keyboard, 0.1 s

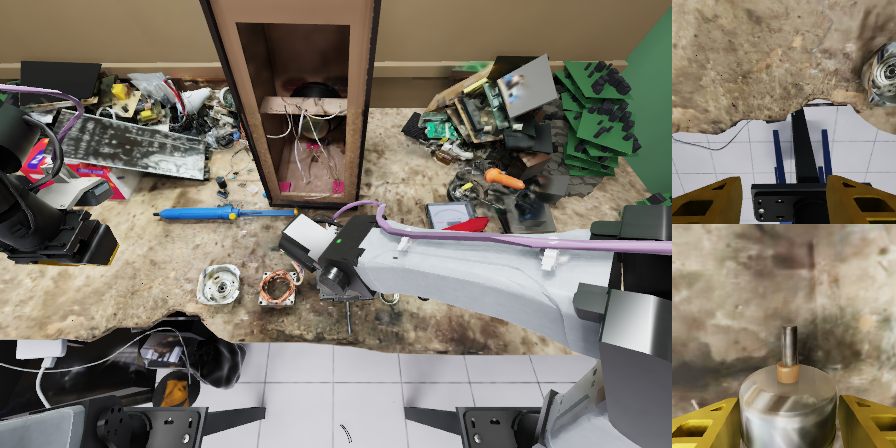R 20 524 188, 4 97 25, 100 -5 4, 43. L -365 376 176, 0 100 -1, 100 0 0, 38. Camera 556, 0 85 53, 100 0 0

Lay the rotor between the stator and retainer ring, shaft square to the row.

R> f4 x43 L> x1
